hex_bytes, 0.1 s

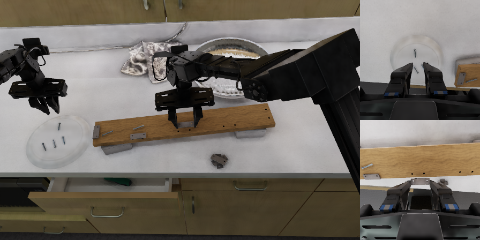R -18 614 464, 0 100 -3, 100 0 8, 45. L -427 619 535, -2 100 8, 100 1 2, 25. Camera 715, -4 79 61, 100 6 0

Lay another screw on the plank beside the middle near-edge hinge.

7FD7FE7FB8008008007747FF7E886C8067FC7B6924
